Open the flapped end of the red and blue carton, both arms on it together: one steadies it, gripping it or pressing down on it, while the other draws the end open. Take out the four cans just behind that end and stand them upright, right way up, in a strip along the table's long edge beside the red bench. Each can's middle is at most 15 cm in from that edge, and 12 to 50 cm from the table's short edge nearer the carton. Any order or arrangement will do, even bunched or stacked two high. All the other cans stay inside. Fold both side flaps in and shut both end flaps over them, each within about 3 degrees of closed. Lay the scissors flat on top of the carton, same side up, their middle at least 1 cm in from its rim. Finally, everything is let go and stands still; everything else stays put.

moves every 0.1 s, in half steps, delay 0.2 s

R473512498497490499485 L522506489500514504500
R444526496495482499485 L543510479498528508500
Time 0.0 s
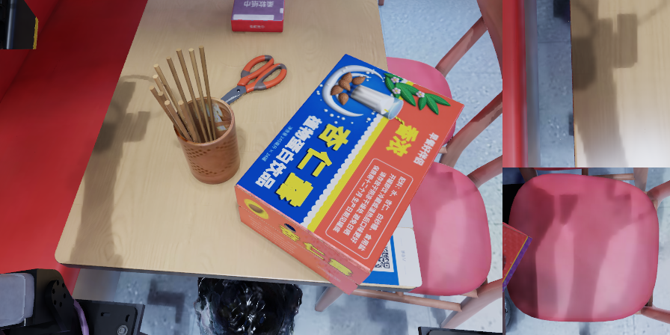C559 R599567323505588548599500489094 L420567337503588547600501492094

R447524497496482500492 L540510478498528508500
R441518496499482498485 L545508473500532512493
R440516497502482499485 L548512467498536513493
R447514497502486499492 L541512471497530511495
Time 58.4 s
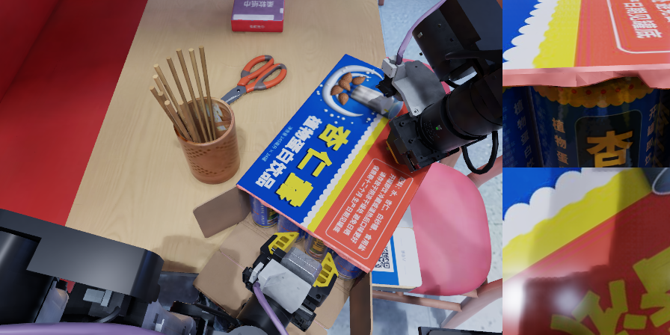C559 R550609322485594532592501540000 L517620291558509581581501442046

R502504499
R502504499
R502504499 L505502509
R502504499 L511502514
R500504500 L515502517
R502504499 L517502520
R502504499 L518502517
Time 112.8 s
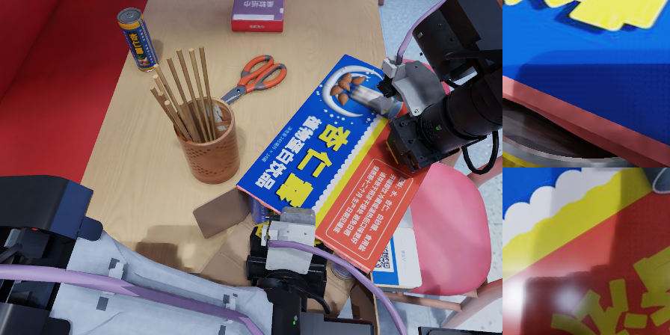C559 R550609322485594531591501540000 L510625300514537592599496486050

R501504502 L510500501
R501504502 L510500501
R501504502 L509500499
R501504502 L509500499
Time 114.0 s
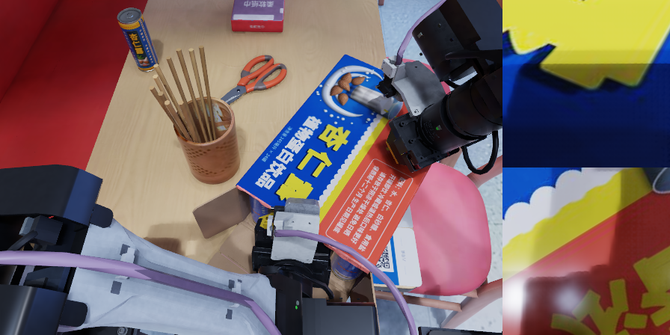C559 R550609322485594531591501540000 L511625303513536592599496488050

R501504502
R501504502 L502500499501506502490
R503504501 L502500496503512505490
R501504502 L501500495503518505490
R501504502 L499500494503520505490
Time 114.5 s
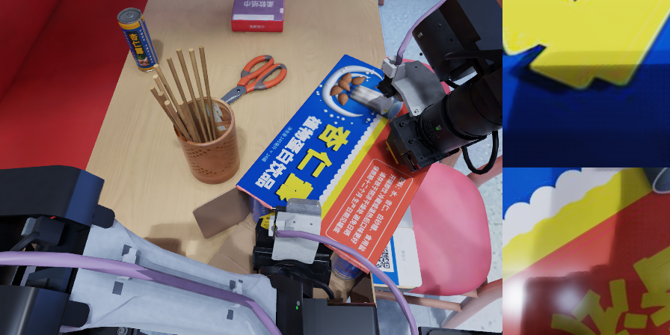C559 R550609322485594531591501540000 L512625303513535593599498487050

R503504501 L497500488499524505490
R503504501 L497500483499526510490
R501504502 L492500475499528510490
R501504502 L491498466498530508490
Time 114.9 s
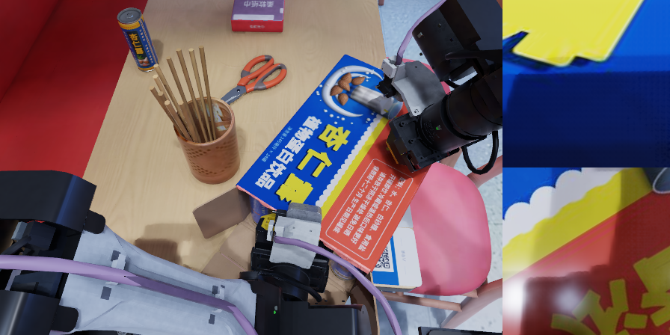C559 R550609322485594531591501540000 L512625303520532593598499479050

R501504502 L487498454496528505490
R501504502 L484498447495526503490
R501504502 L482498448493522500490
R500504500 L481498453493518500490
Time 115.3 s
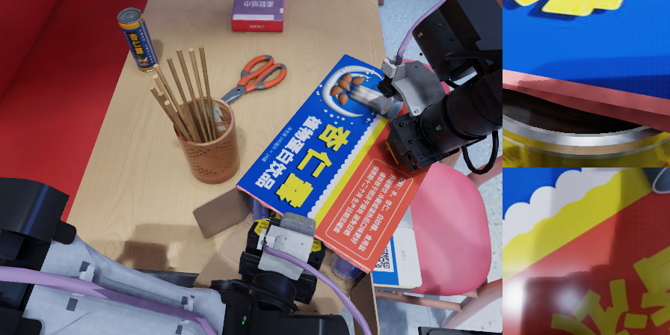C559 R550609322485594531591501540000 L510625300527530591596503471050

R503504501 L480498463493514500490
R503504501 L482498478495508499490
R501504502 L481498484495506499490
R501504502 L481498484495506499490
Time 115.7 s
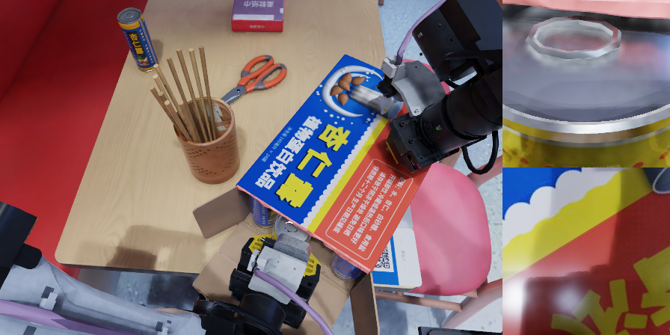C559 R550609322485594531591501540000 L509625292535532588592505462050

R501504502 L480498482495506499490
R503504501 L477498481495506499490
R503504501 L477500481495506499490
R503504501 L476500484495506499490
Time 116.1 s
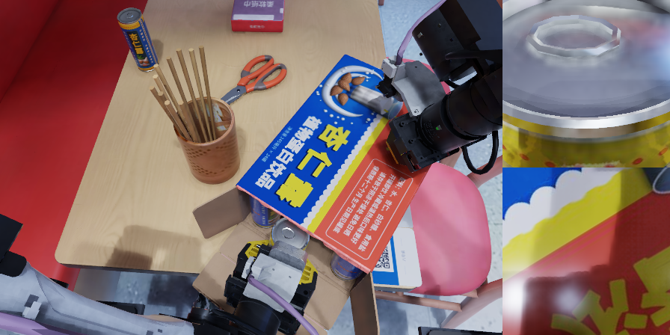C559 R550609322485594531591501540000 L507624290537532587591505460050

R503504501 L480500491
R501504502 L482506497
R501504502 L483510499
R503504501 L483510499495502503490
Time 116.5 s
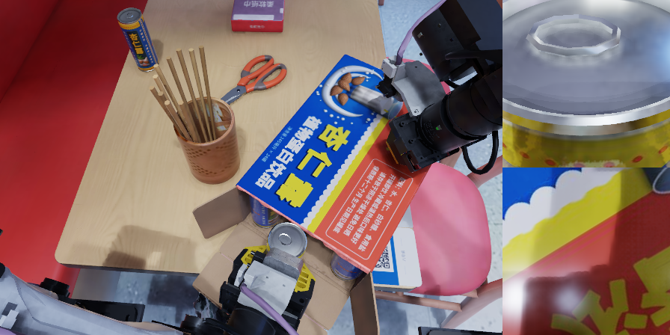C559 R550609322485594531591501540000 L507623287539531586591503458050

R503504501 L485510498495502503490
R500504500 L489508497495502503490
R501504502 L493508497
R503504501 L498508497
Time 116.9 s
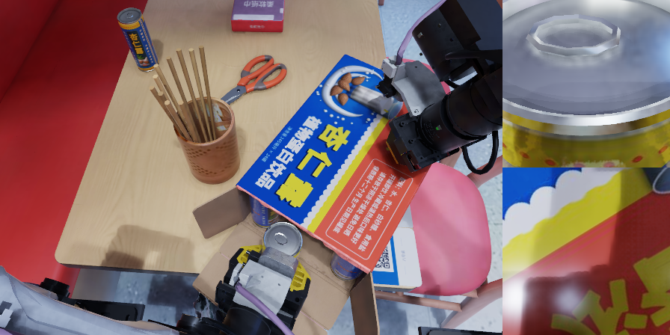C559 R550609322485594531591501540000 L505623288539531587591503458050

R503504501 L500508496
R501504502 L502508496
R501504502 L502506496
R503504501 L503504498
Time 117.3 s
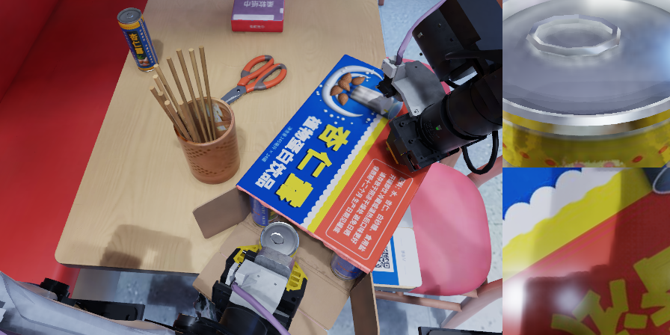C559 R550609322485594531591501540000 L504623288539532586591503458050

R503504501
R503504501
R502504499
R502504499
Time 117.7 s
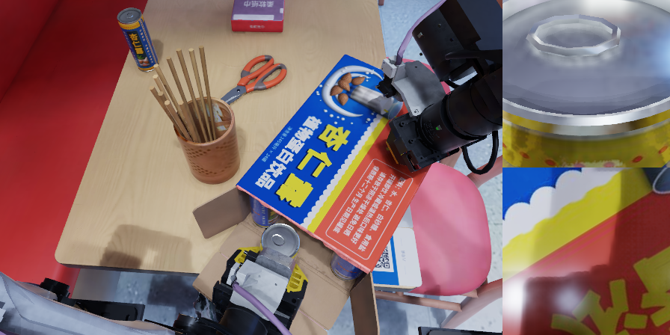C559 R550609322485594531591501540000 L504624287540533586590503457050

R503504501 L495480496502504499490
R503504501 L488460491502506499490
R503504501 L479430492502508499490
R501504502 L475412497504510502490
R502504499 L465402507504508507490
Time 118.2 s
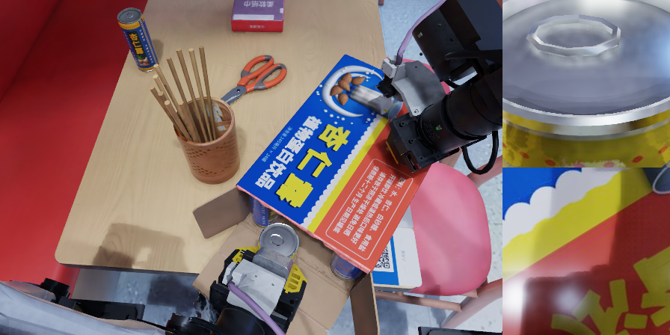C559 R550609322485594531591501540000 L504620286542533585590500455050

R503504501 L461398512506508510490
R503504501 L455396518505508513490
R503504501 L452392524505508513490
R503504501 L442398532505506513490
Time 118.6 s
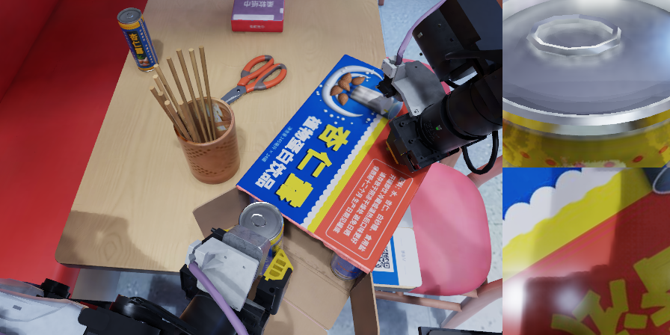C559 R550609322485594531591501540000 L498604287546532583588497452050

R500504500 L437406538504504514490
R501504502 L433428545504500514490
R503504501 L436444545504496514490
R503504501 L448462538504496514490
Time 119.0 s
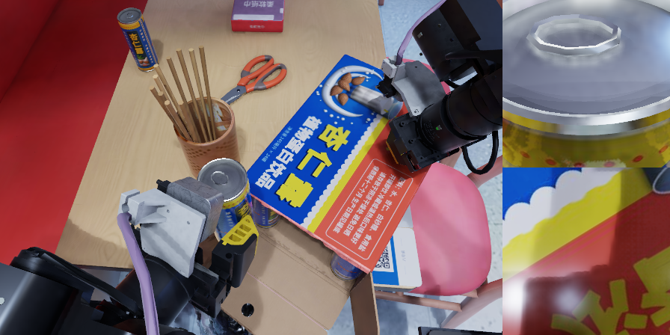C559 R550609322485594531591501540000 L489587292548531582587496450050

R503504501 L449472540503492512490
R500504500 L447476544500488507490
R502504499 L449478543499486503490
R503504501 L446486546499482503490
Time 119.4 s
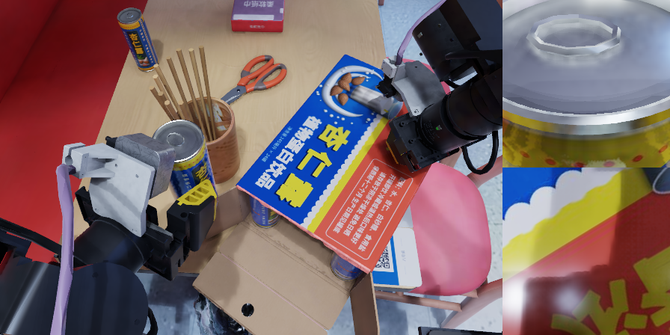C559 R550609322485594531591501540000 L480581298544531584589501454050

R503504501 L447496548499478503490
R503504501 L449502547499478503490
R500504500 L447514548499476503490
R503504501 L447520548498474501490
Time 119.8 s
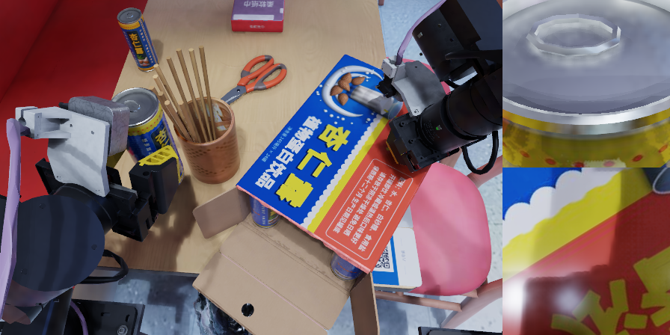C559 R550609322485594531591501540000 L467579308530531590595500468050

R503504501 L453518547497476499490
R502504499 L456516547500476496490
R503504501 L456514547500476493490
R503504501 L461512547502478492490
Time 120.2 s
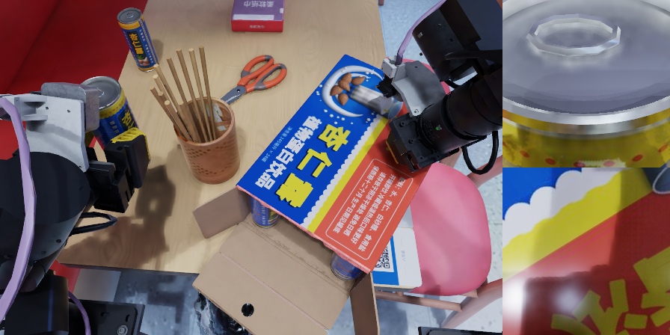C559 R550609322485594531591501540000 L454583316512533594599504486050

R503504501 L462510549504480491490
R500504500 L462508553505482490490
R502504499 L468506552507486489490
R503504501 L475502559508490490490
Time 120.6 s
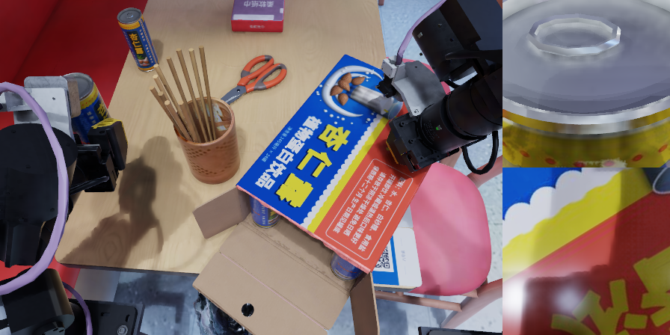C559 R550609322485594531591501540000 L443588322493534594600505505050

R503504501 L481498570510494489490
R502504499 L487494568512498488490
R502504499 L496492579513506490490
R503504501 L504488588516512488490
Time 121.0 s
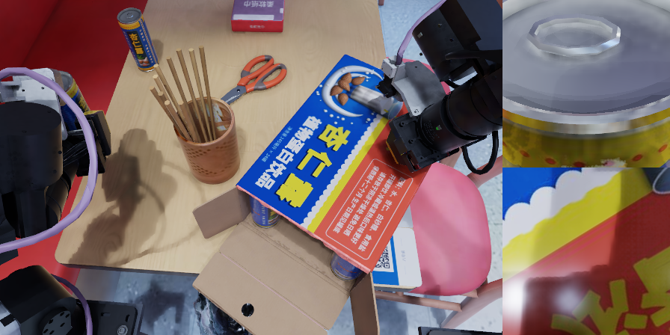C559 R550609322485594531591501540000 L432594330479537590598506521050

R502504499 L508482591519514489490
R502504499 L517478597522520489490
R503504501 L524474602523526488490
R503504501 L522466610528526488490
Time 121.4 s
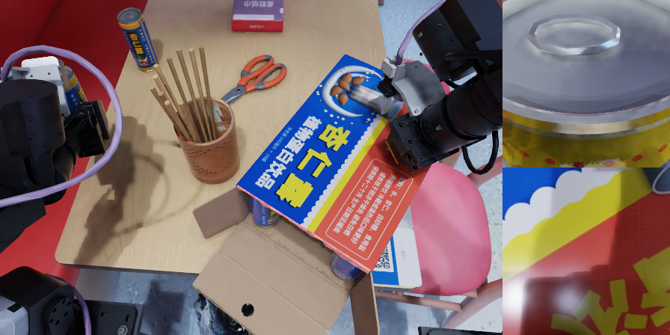C559 R550609322485594531591501540000 L427600338475541588597508525050

R503504501 L525464616529528490490
R502504499 L530458620532532490490
R500504500 L532446623536534490490
R503504501 L531426603539530491490
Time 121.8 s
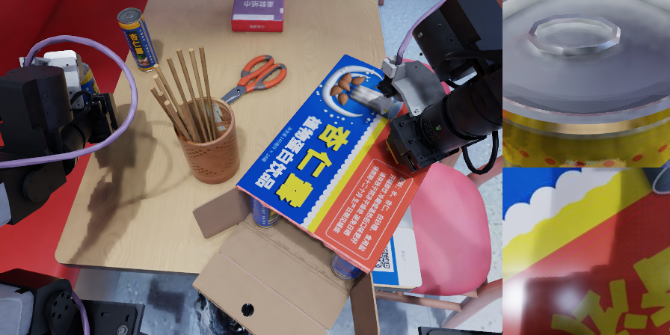C559 R550609322485594531591501540000 L426610351481548586598507518050

R503504501 L531426603539528491490
R503504501 L532436607537528492490
R502504499 L527454619534530494490
R502504499 L523454596532526495490
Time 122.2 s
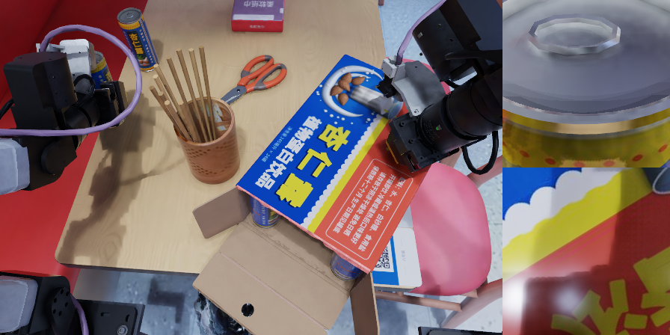C559 R550609322485594531591501540000 L428613362490547588600504509050

R503504501 L522458592532524495490
R502504499 L524458595534524494490
R502504499 L524464602534524494490
R502504499 L520474591532520495490
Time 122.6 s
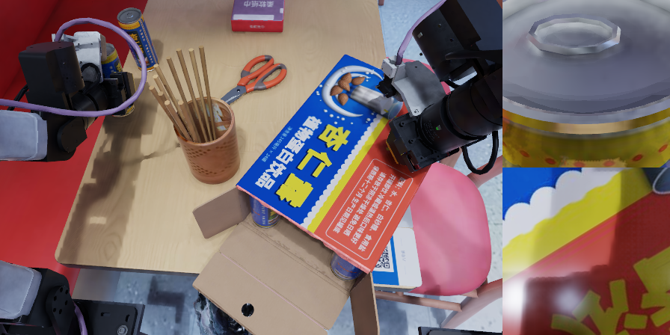C559 R550609322485594531591501540000 L429618371496548588600503503050

R503504501 L518474573533516497490
R503504501 L518470564533514497490
R502504499 L515466556533512497490
R502504499 L514472547527512498490
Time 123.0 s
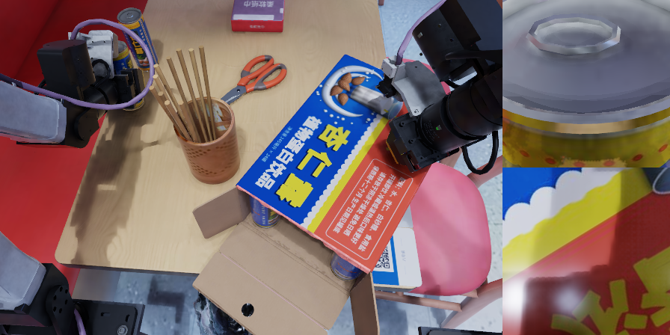C559 R550609322485594531591501540000 L430624381501548588600501498050

R502504499 L512478539524510497490
R503504501 L511484533520510498490
R503504501 L512484528517510497490
R502504499 L512490523515510498490
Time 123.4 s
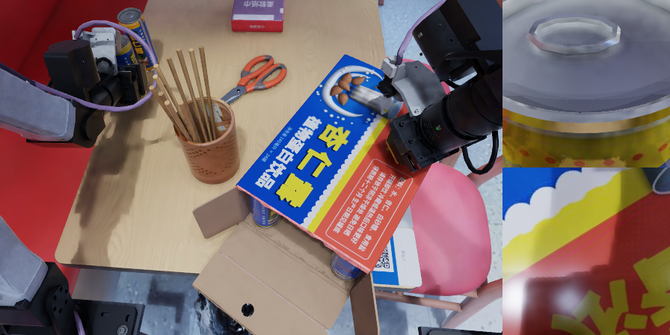C559 R550609322485594532591501540000 L431624386502541591600501497050

R502504499 L510496520512510497490
R502504499 L511502519512510497490
R502504499 L510502517511510498490
R503504501 L511502514508510498490
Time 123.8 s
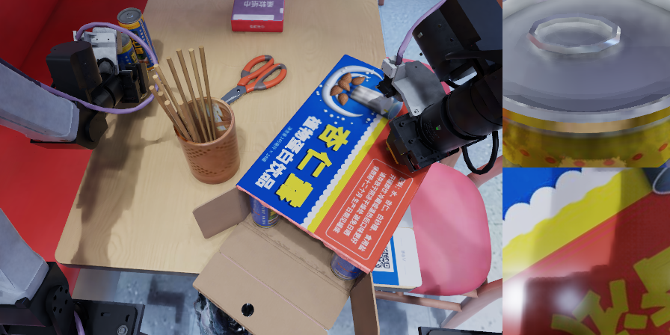C559 R550609322485594532591501540000 L431625387502538592600501497050

R503504501 L510502513506510499490
R503504501 L511502510505510497490
R502504499 L511502510505510497490
R502504499 L511502510505510497490
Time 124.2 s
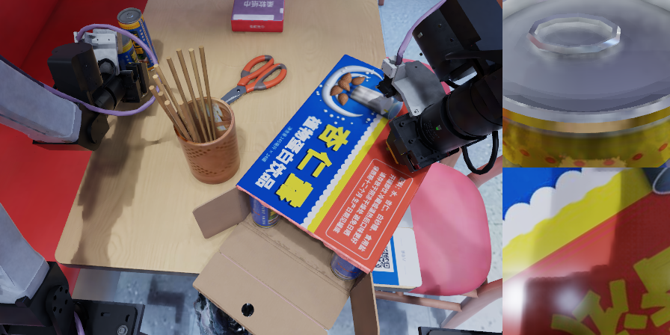C559 R550609322485594532591501540000 L431625388502536593600501497050

R503504501 L510502508503510498490
R502504499 L508502505502508499490
R502504499 L505502501
R503504501 L504500500
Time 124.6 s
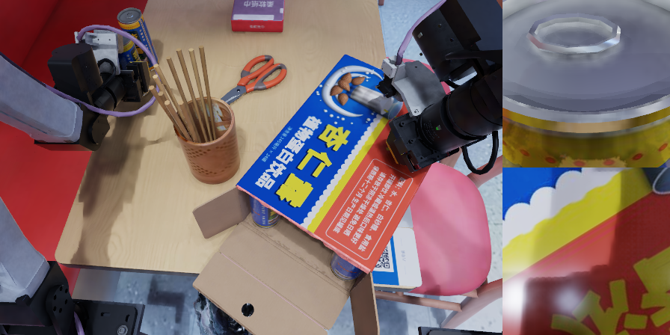C559 R550609322485594532591501540000 L431625389505534594600500494050

R502504499
R502504499
R502504499
R503504501
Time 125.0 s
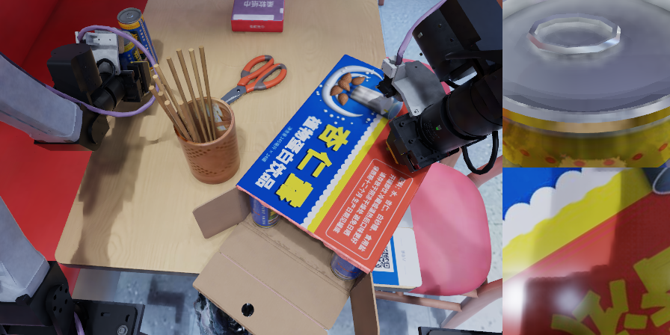C559 R550609322485594532591501540000 L432625389507534594600500493050

R502504499 L500502500500500500517
R502504499 L500502500500500500517
R502504499 L500502500500498500514
R503504501
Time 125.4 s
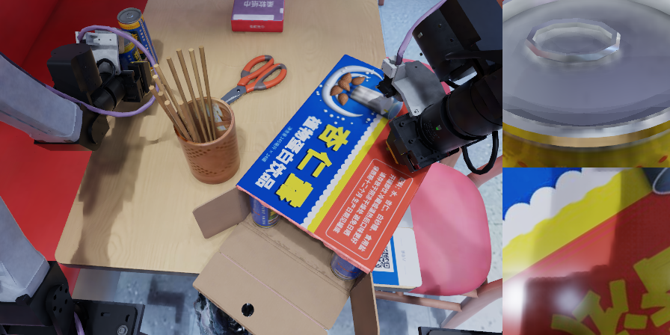C559 R550609322485594532591501540000 L432625389507534594600500492059

R503504501
R502504499
R502504499 L495492473498498501500
R503504501 L492480444496498500500
R502504499 L492478437
